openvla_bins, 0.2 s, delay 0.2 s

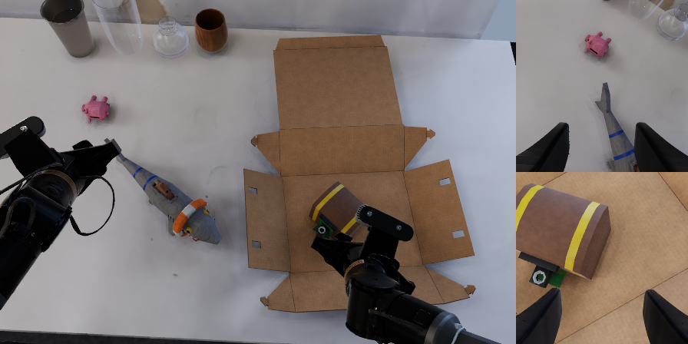R 169 132 778, 15 -12 98, 89 45 -8, 55. L -277 -18 712, -14 -30 94, 88 -48 -2, 45. Camera 857, 2 -44 -90

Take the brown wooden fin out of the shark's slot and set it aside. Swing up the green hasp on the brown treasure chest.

116 124 135 115 126 140 142 141 132 140 113 129 117 113
